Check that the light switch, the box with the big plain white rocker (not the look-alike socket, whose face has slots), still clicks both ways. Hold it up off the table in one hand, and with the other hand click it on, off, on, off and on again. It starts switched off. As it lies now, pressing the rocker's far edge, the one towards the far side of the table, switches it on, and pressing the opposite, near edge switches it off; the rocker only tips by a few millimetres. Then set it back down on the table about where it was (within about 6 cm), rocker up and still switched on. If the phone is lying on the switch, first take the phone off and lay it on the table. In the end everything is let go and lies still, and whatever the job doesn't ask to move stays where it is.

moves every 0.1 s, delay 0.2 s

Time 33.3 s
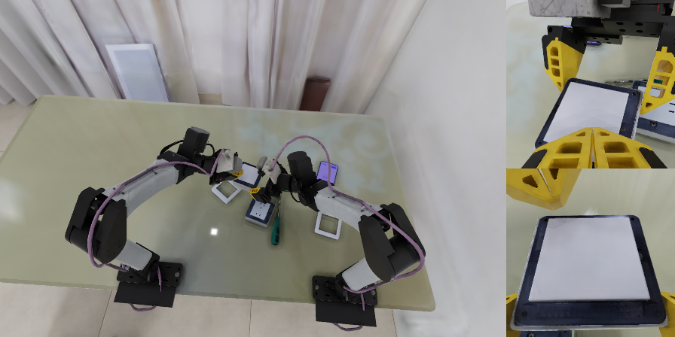C561 R505701350421551535540500592086 L495689351586551507497519402000

hold
hold
R505501507498508497490 L495497499
R510502514496515496490 L490495498
R515498522496521495490 L482492498500500500540
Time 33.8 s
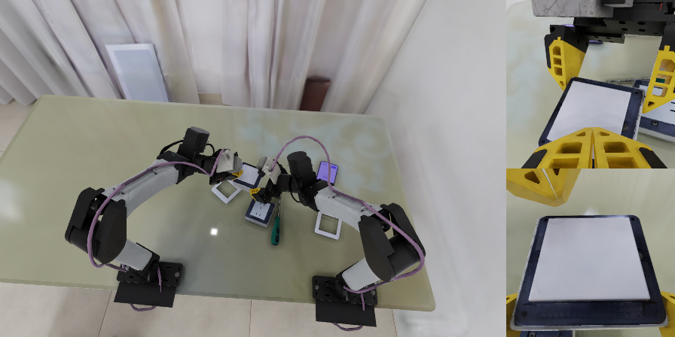C561 R506701350422552534541501591086 L494689351585551508497519402000

R518491528497526495490 L477490496500501499540
R520485530499528495490 L475489494499502499540
R521483530500529496490 L475489490498503498540
R523484528501529496490 L480490489498504498540
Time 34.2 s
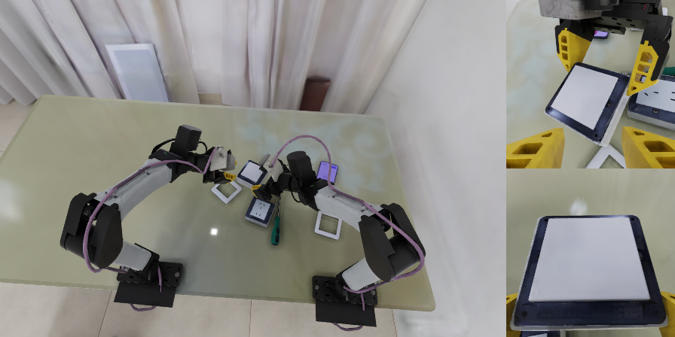C561 R510703355433558545558503582086 L487686352585552512501522402046

R524486526501530497490 L484492488497504498529
R525487525501530497490 L490495489497505498513
R526486524502531498490 L493497490497504498505
R527484524504531499490 L497498491497504497500
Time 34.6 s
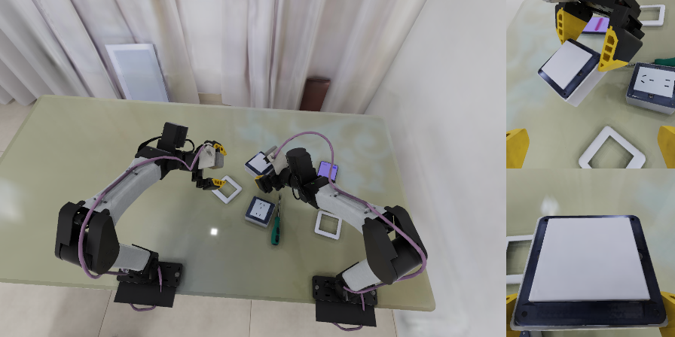C561 R517702361449562559576502565086 L480683351584552512500522402093

R528485524505531499490 L500498493497503497500
R529485523507531500490 L502498494498503497500
R530486523508531501490 L502498495498503497500
R530489522510531502490 L502498496498502497500
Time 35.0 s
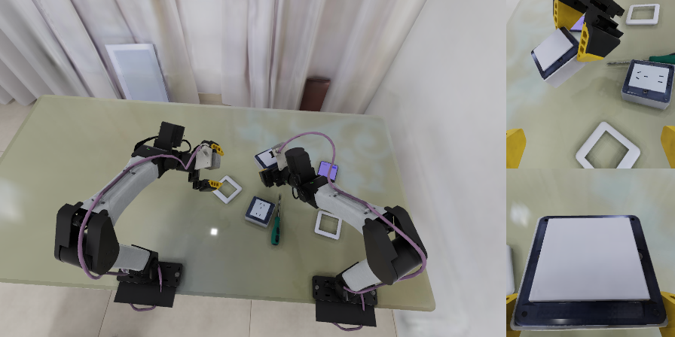C561 R524702366467564569590500543086 L479683350584553511499521402093

R530492522512531503490 L502498496498502497500
R532506517511531501490 L502498497498502497500
R535522510508531499490 L501499498
R529523506505525499490
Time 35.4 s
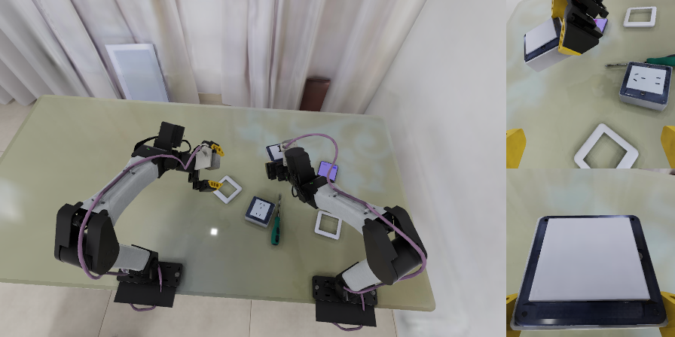C561 R531700370485558580598499519086 L479683350585551509498520402093

R527527505506523499490
R525526507510522500490
R522524507510520501490 L500502501
R518529505509516500490 L500502501
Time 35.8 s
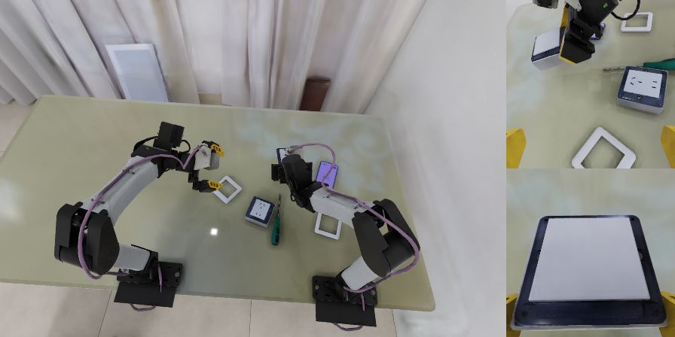C561 R538709370500558581600497502086 L479682349586550508497520402093

R513527506509513501490 L500502501
R509521506509510501490 L500503500
R507518504508508501490 L500503501
R504507506507504500490 L500502501
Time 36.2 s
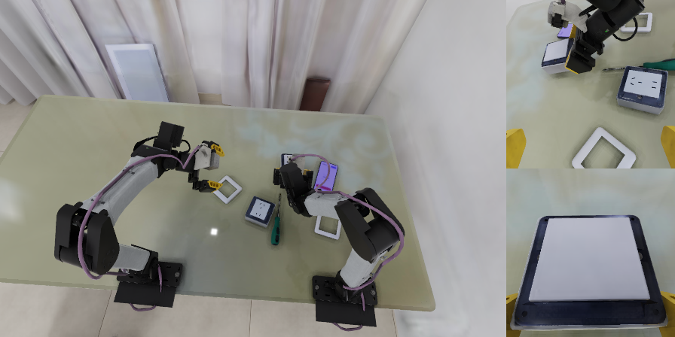C561 R542721370509557582600497492086 L479682349586550508497520402093

R503505507504502499490 L500502500
R504505505503501498490
R504506503502501498490
R503506502501501498514
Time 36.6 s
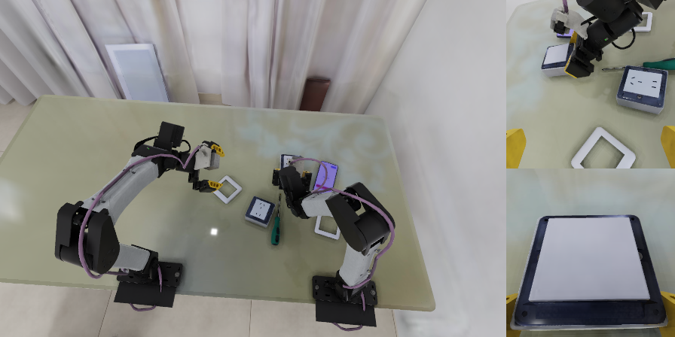C561 R541724372509553584600499490086 L479683349586550508497519402093

R504505501501502498509
R504505500500502498509
R505506500500502497500
R505506499500502497500
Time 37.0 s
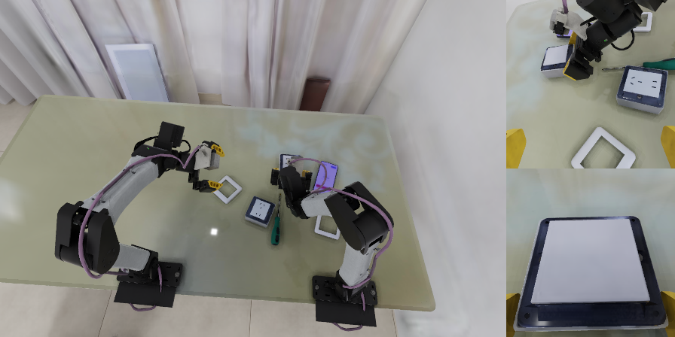C561 R541724373508552585600500491093 L479683349586550508497519402093

R505506499500502497500
R505497499500502498500
R506487498501502498500
R504474498503502500500
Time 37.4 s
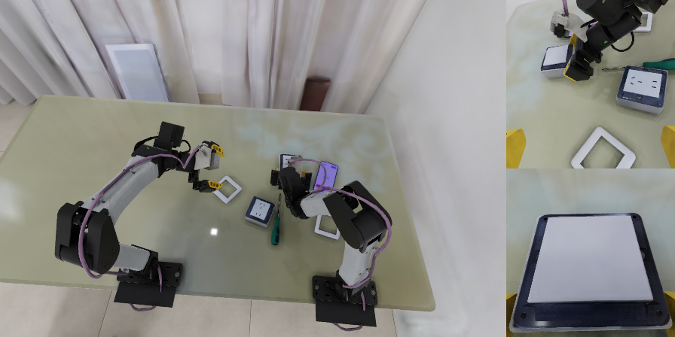C561 R541725373508552585600499491093 L479683349586550508497519402093

R504462498505501501500
R503465499505501502500
R503468494503501501500
R503477489
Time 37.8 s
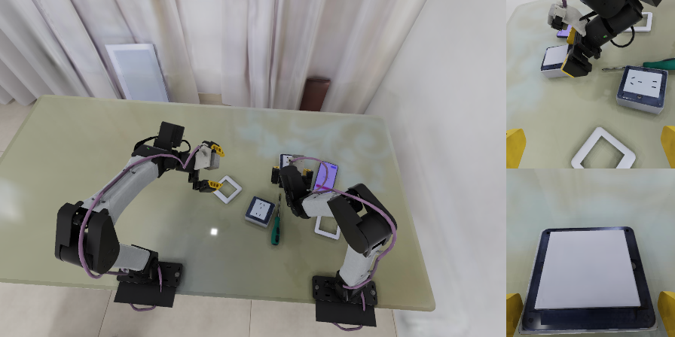C561 R541717373508548587600501490093 L479683349586550508497519402093

R503478487
R503478488
R502482488
R501487490
